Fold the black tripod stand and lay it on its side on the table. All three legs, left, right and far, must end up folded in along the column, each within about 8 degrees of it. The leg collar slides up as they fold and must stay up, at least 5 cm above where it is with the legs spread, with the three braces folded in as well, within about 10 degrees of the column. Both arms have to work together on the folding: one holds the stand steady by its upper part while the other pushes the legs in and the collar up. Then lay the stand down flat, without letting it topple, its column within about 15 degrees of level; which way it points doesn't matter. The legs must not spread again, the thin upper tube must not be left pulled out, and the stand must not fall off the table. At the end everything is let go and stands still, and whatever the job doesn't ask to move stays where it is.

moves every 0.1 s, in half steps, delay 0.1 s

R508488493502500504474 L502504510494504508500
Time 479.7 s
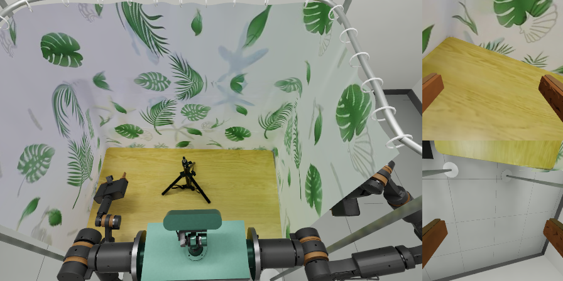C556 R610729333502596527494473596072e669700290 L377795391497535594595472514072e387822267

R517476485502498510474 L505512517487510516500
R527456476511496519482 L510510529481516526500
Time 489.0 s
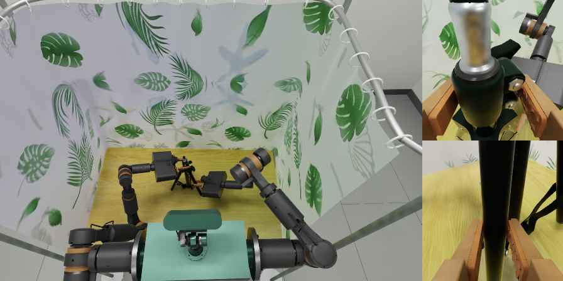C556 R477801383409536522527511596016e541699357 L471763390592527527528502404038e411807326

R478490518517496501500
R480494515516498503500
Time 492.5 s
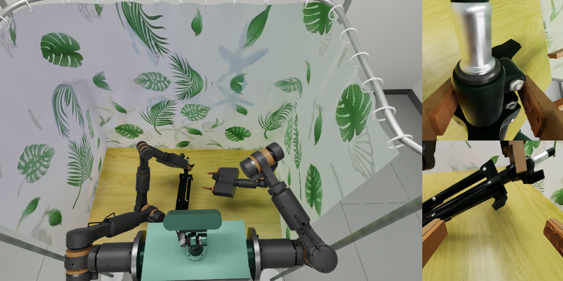C556 R492787380409535524525498597072e550686355 L470791396566576500570439462038e421791342

L499594507457484514490
L499590507462486513490
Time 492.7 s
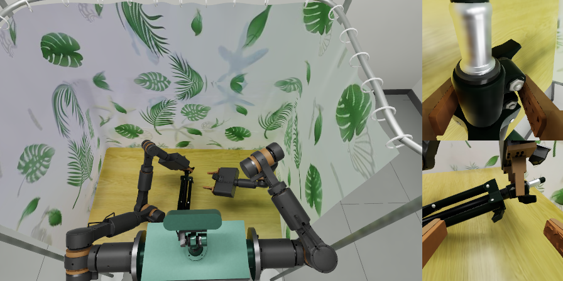C556 R492787380409535524525498597072e550686355 L470803397561579489576438480038e420790342

L498582506466486511490
L496566505472488509490
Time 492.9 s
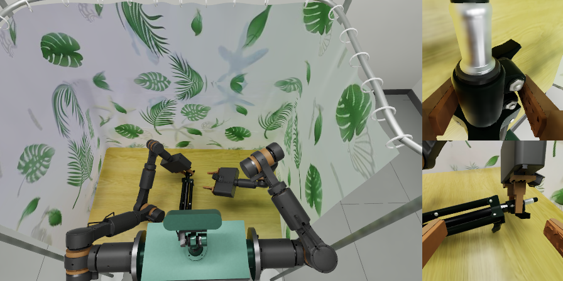C556 R492787380409535524525498597072e550686355 L470812398558579482579439491038e420790343

L497554503479492506490
L499540504486494504490
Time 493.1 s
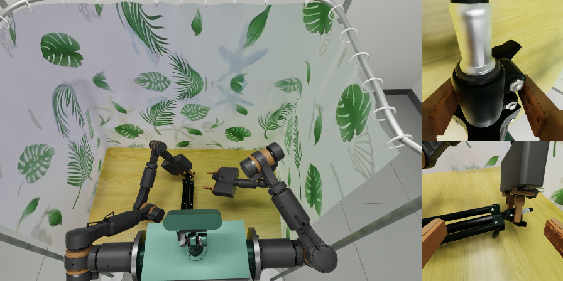C556 R492787380409535524525498597072e550686355 L470818398557579477581441498038e419790343

L499528502489496504490
L499516502493496502490
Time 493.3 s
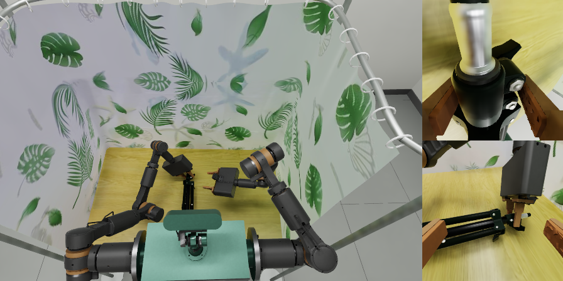C556 R492787380409535524525498597072e550686355 L470821399556579475581442501038e418789344

L499510502496498502490
L500506500
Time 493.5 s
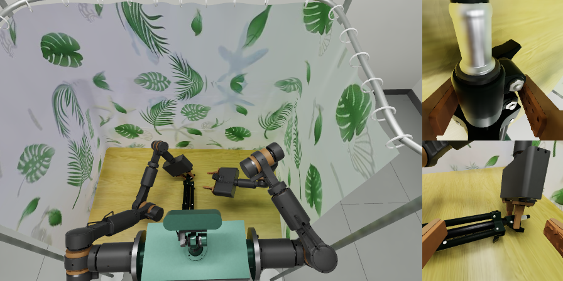C556 R492787380409535524525498597072e550686355 L470822399556579475582442502038e418789344

hold
hold
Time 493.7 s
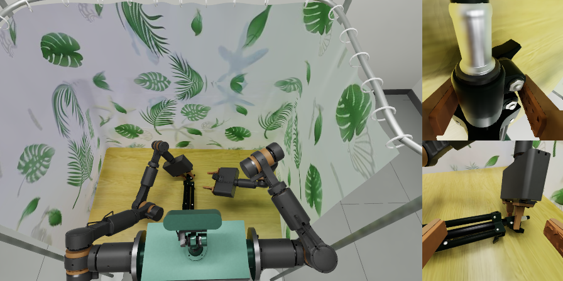C556 R492787380409535524525498597072e550686355 L470823399556579474582442502038e418789344

hold
L500500500500498500516
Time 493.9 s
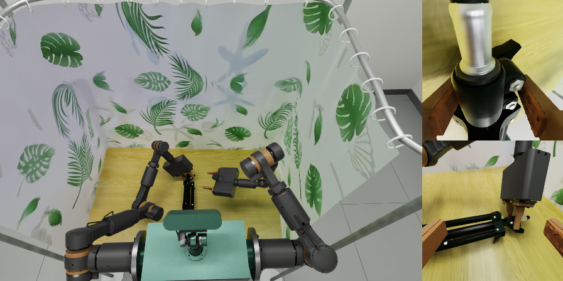C556 R492787380409535524525498597072e550686355 L470823399556579474582442502038e418789344

L500500500500498500516
L500500500500500500514
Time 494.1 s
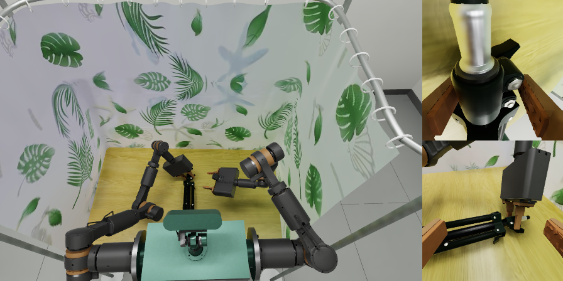C556 R492787380409535524525498597072e550686355 L470822399556579475582443504051e418789344

hold
hold
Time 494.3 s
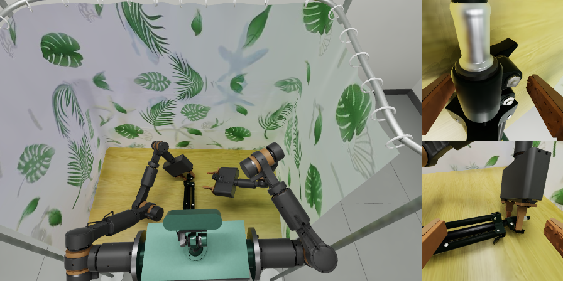C556 R492787380409535524525498597072e550686355 L470822399556579475582443504053e418789344

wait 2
L492486504
L484472507
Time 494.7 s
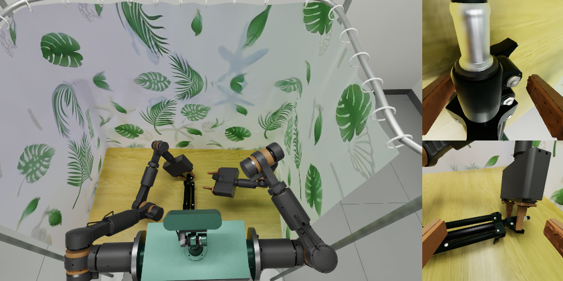C556 R492787380409535524525498597072e550686355 L470822399556579474582443504053e418789345

L481446511
L480428512
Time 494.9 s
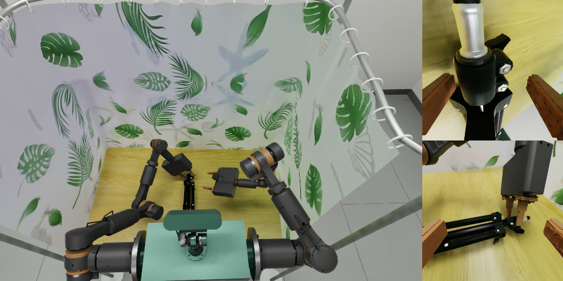C556 R492787380409535524525498597072e550686355 L468816400556578474582442503053e418786346

L492420507500500500518
L504420501500500500518
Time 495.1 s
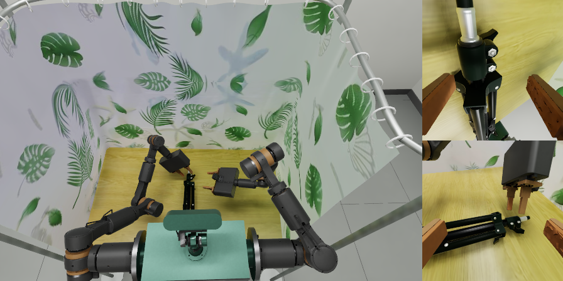C556 R492787380409535524525498597072e550686355 L466808401556579474582443504062e418783349

L511436499503500500510
L513454497
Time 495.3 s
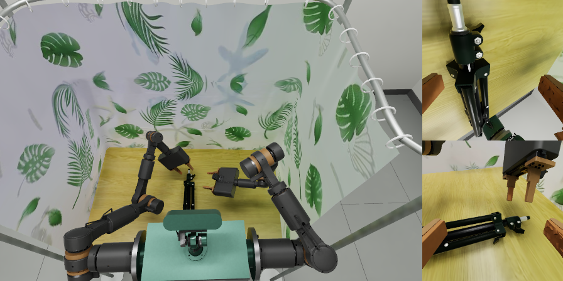C556 R492787380409535524525498597072e550686355 L467801401556579475582443503071e420780350

L507478498
L503494500
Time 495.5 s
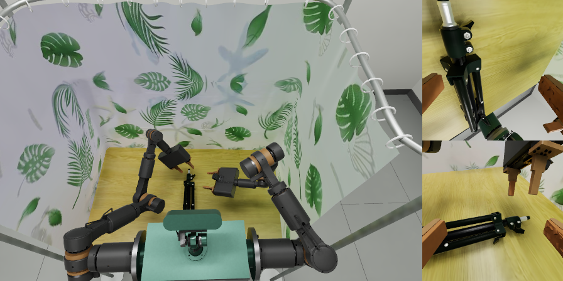C556 R492787380409535524525498597072e550686355 L468798400556579475582443503071e421779351

hold
hold
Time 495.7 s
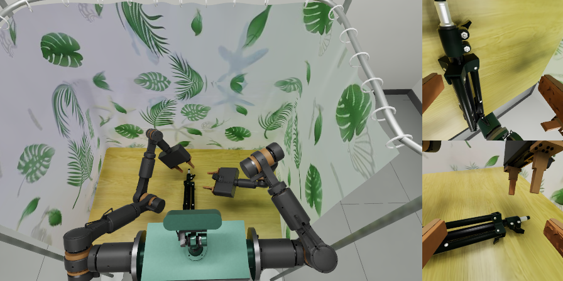C556 R492787380409535524525498597072e550686355 L468798400556579475582443503071e421779351

hold
hold
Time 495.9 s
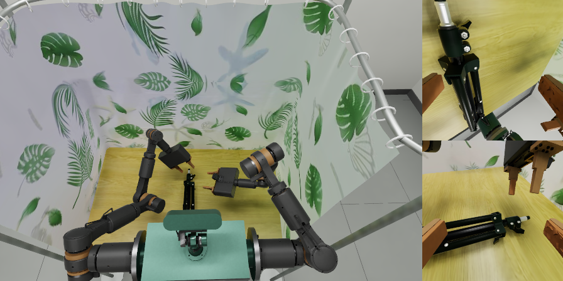C556 R492787380409535524525498597072e550686355 L468798400556579475582443503071e421779351

hold
hold
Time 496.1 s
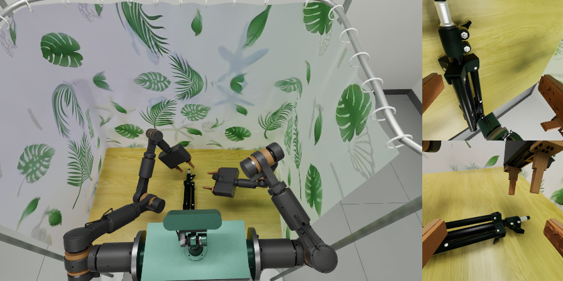C556 R492787380409535524525498597072e550686355 L468798400556579475582443503071e421779351

hold
hold
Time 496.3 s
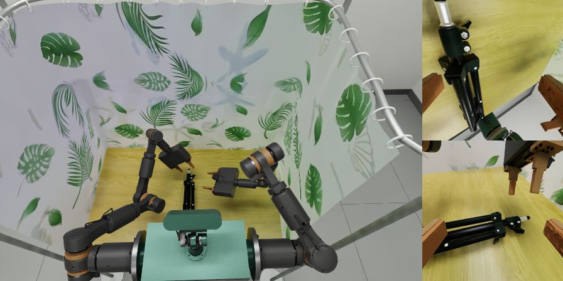C556 R492787380409535524525498597072e550686355 L468798400556579475582443503071e421779351

hold
hold
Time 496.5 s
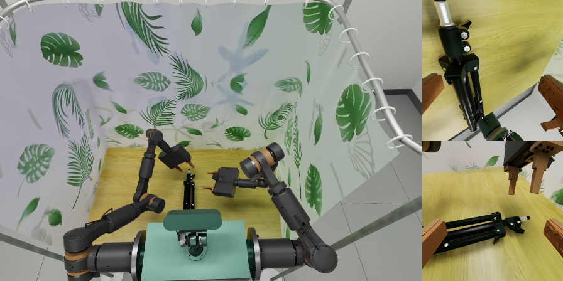C556 R492787380409535524525498597072e550686355 L468798400556579475582443503071e421779351

hold
hold
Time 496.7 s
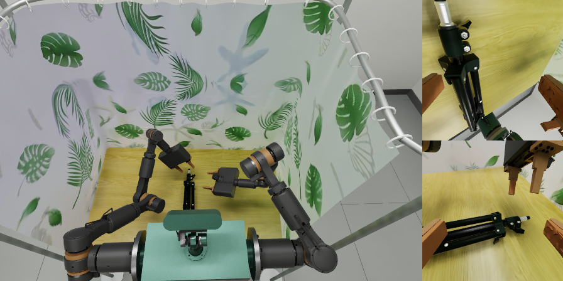C556 R492787380409535524525498597072e550686355 L468798400556579475582443503071e421779351

done
